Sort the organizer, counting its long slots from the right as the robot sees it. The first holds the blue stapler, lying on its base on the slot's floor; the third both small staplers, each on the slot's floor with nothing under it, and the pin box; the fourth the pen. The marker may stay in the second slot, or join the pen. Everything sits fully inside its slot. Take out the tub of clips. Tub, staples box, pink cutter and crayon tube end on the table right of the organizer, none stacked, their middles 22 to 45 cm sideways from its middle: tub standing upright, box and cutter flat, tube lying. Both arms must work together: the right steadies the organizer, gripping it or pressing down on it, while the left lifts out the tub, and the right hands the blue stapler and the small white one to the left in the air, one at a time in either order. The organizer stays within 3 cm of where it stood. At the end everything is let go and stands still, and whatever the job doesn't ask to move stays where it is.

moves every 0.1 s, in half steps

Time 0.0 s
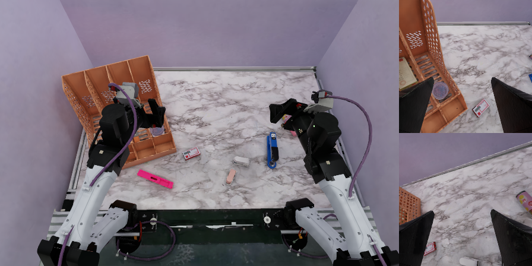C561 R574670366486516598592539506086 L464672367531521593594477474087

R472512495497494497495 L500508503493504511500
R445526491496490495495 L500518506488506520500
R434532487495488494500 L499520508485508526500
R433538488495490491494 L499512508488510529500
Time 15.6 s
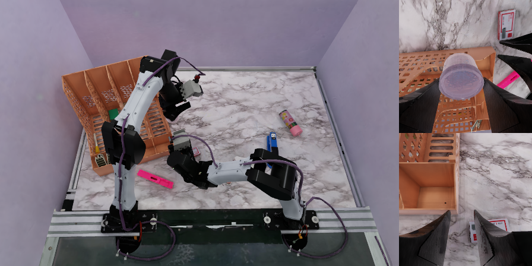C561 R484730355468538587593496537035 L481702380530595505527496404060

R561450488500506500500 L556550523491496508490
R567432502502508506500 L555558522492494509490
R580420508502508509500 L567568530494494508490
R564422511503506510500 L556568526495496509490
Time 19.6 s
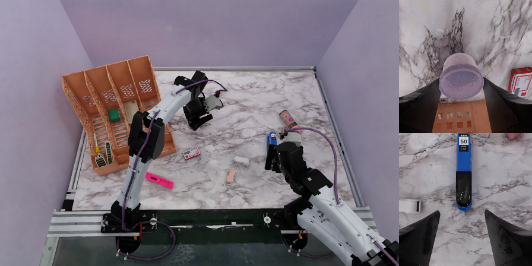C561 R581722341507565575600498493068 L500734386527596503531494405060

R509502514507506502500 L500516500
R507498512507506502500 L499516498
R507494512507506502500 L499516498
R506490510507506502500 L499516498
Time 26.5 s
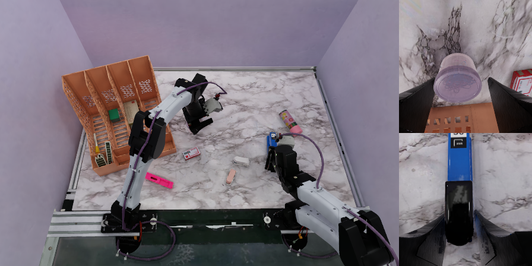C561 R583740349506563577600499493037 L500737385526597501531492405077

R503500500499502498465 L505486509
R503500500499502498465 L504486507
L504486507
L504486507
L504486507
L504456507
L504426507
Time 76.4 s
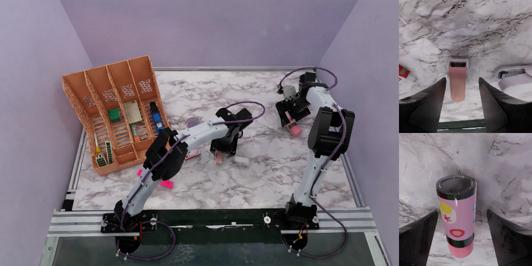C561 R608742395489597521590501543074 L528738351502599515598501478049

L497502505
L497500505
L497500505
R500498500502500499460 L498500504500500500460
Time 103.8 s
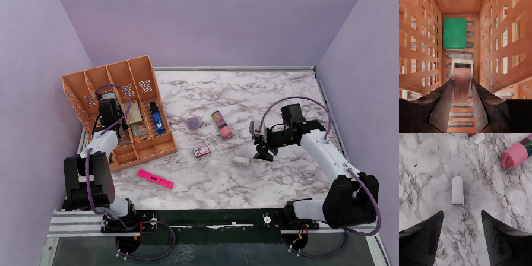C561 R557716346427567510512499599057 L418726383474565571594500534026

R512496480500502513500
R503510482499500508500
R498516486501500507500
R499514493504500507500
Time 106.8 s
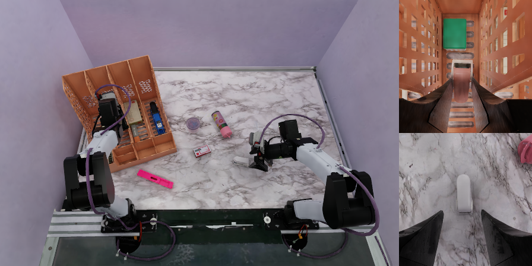C561 R555731343421561512516501599057 L418726383474565572594500534026

R487534516
R489534512
R493528511500500494500
R496528508500500494500
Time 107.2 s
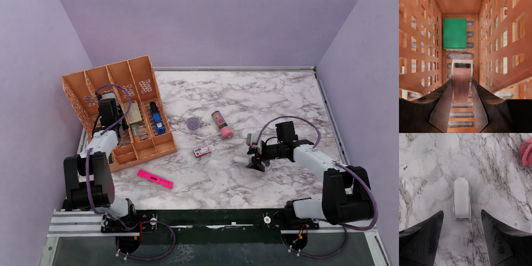C561 R553734344421560512516501599057 L418726383474565572594500534026

R498530507499500493500
R500534503499500493500
R500532503499500493500
R501526504499500493500
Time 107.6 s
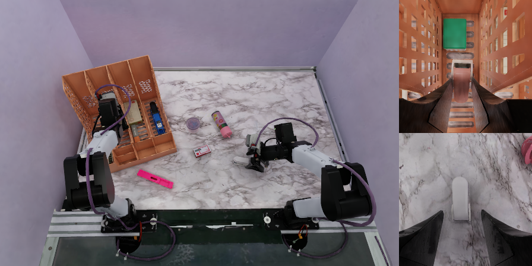C561 R553737344421560512516501599057 L418726383474565572594500534026

R501518504501500492500
R501516504501500492500
R503514503499500493500
R504516502498500491500
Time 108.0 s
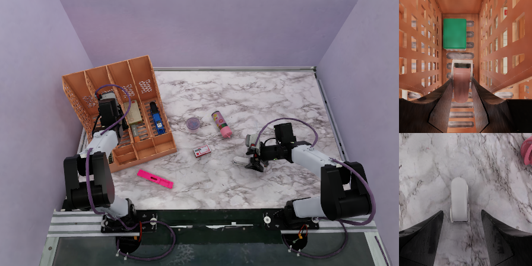C561 R552737344421560512515500599057 L418726383474565572594500534026

R504516502498500491500
R503516500498500491500
R504516502498500491500
R504516502498500491500
R504516502498500491500
R504516502498500491500
R503516500498500491500
R504512502499500493500
R503506503
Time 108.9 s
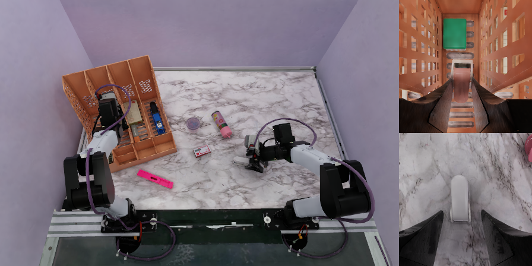C561 R553738344422561512515501599057 L418726383474565572594500534026

R501504504
R501502504
R501502504
R501502504
R500502503
R500502503
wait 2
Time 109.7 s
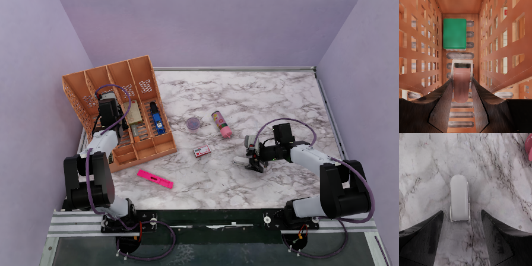C561 R553739344422562512515501599057 L418726383474565572594500534026

hold
hold
hold
hold
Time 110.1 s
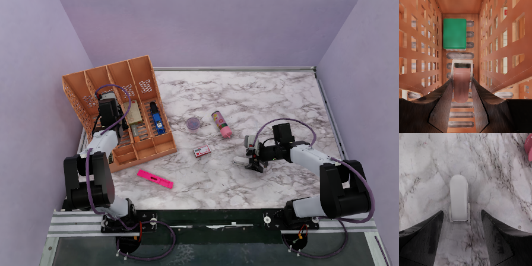C561 R553739344423562512515500599057 L418726383474565572594500534026

hold
R501500502500500500460 L500500500500500500514
R501500502500500500460 L500500500500500500506
R501500502500500500460 L500500500500500500506
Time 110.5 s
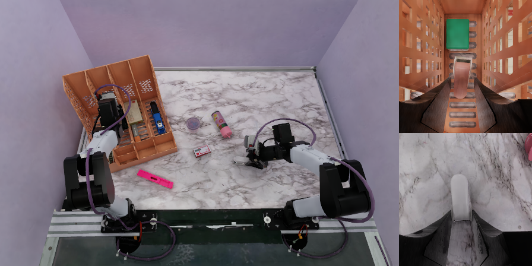C561 R553739344423563512515500599028 L417726383473565571594501535033

R500498500500500500473 L503502500
R500498500500500500473
R500498500500500500473
hold
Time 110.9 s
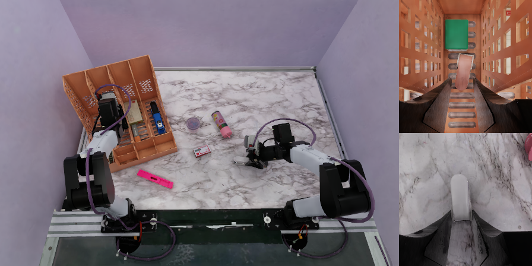C561 R553739344423563512515500599028 L418726383473564572594501534032

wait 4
L502476496
L504450492
R500468500 L506422485
R500438500 L507394481
R479408510500496500490 L518380459503502500500
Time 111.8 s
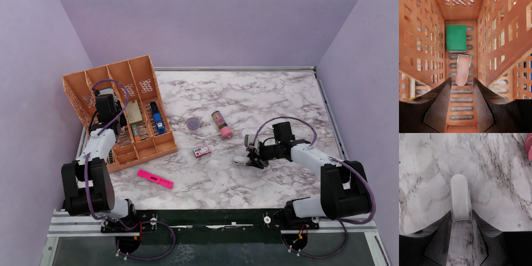C561 R553736345423563511516501599028 L418717383474563573594500533032

R459388519504492502490 L531386435497508500500
R437406521500488503490 L543426430493518498500
R432430518496488501490 L545458439492526496500
R432450518492490499490 L547486453490532498500
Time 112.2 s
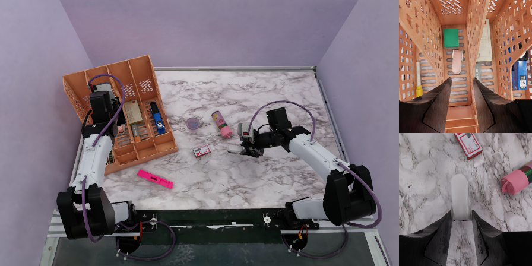C561 R543721349422562508508497600028 L424703377481560577597497526032

R453474513492496499490 L534502466489526499500
R453474519493498498490 L535506470490528501500
R448468522496498498490 L538506473493532501500
R429456534498494501490 L542504472496538501500
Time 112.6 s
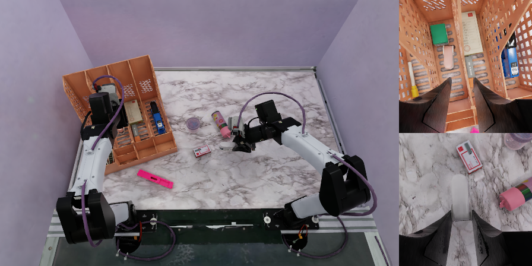C561 R535717352422563503504500600028 L429702375492562578599495513032

R445464528 L533506475496530501500
R448466525498498501490 L536506475496532501500
R445468525497498500490 L538508476497534500500
R432460531 L541510474497538500500
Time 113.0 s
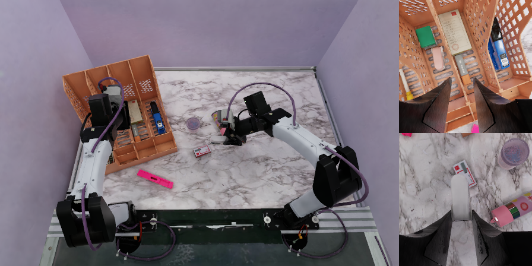C561 R525712356422563501501500600028 L434702374505561579600494498032

R421466524501496502490 L551508470499546498505
R425478516 L556506471502552499505
R450490508 L562504469503558497505
R471492512 L564506467503560497500
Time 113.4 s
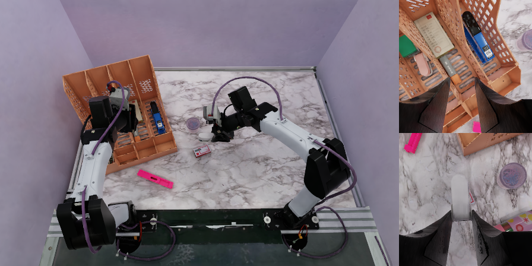C561 R515710357423564497498501600028 L442702372524558578597492475037

R489490515 L567504467505562496500
R493486519505504503490 L568504466505562496500
R493484519505504503490 L570506465503562495500
R493484519507502505490 L570510465503564495500
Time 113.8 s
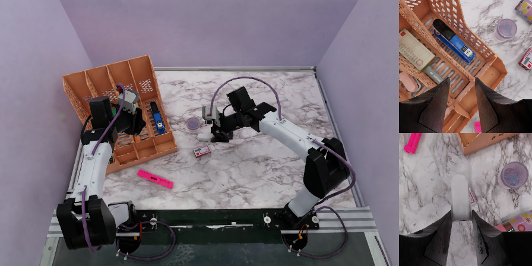C561 R515710357424564498499502600028 L450701370546553571586492450037

R494486518505502506490 L568512466502564493500
R494488515504502505490 L570512468504564492500
R494488515504502505490 L572506468505564491506
R493488514504502505490 L574496470509564489506
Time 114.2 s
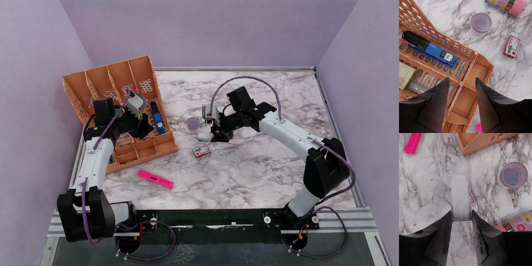C561 R515710357423564498499502600028 L459703367565550557569491428040

R494488515504502505490 L574490470511566488505
R494488515507502505490 L571488469511564488500
R494488515507500505490 L570490468510564487500
R494488515507500505490 L571490464508564485500
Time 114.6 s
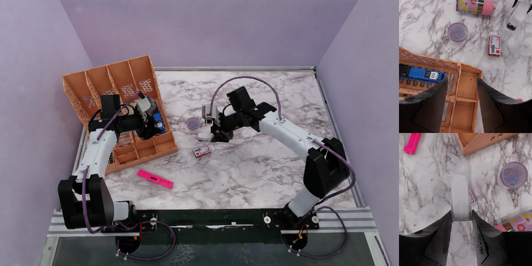C561 R515710357424564498499502600028 L468702366581544539546495411043

R494488515507500505490 L570490462507564484500
R494488515507500505490 L570490459507564481500
R494488515507500505490 L572492458507560481505
R494488515507500505490 L569494458505554481505
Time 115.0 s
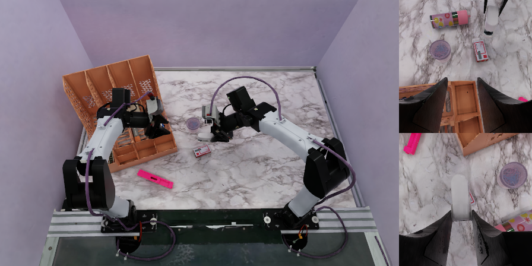C561 R515710357423564498499502600028 L478703364591538517519499402046

R493490514505500503490 L562492459501544483500
R493492511 L550492466498532486500
R495496507 L541492471495520488500
R497498505 L535494476494512490500
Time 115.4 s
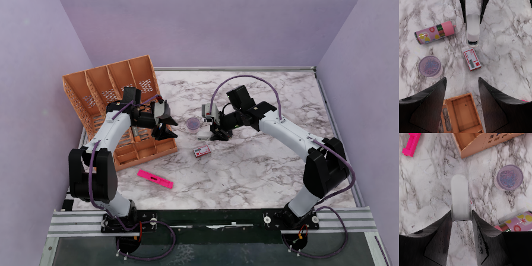C561 R514709358423564499499501600028 L485703362594534505504502400047

R498498504 L530494480492508491500
R498498504 L527498482491506492500
R498498504 L524502482489504493500
R498498504 L525502479489504493500
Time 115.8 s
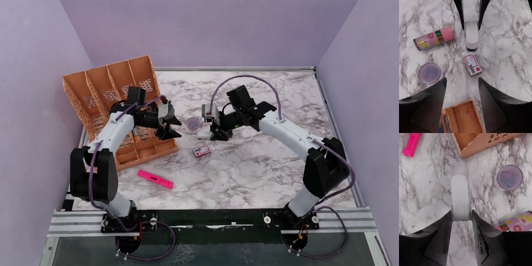C561 R514709358423564499499501600028 L489703362594533503502504400047

R498498504 L523502481489504493500
R498498504 L516500482488504495500
R498498504 L509496482491502495500
R498498504 L506496482489502496500
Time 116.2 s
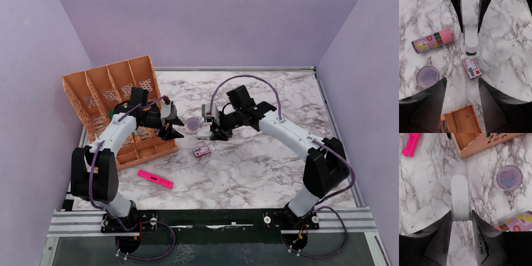C561 R514709358423563499499500600028 L491704362595532502501503400047

L505496481489502496500
L503498479489502496500
L503498479489502496500
L503498479489504496500
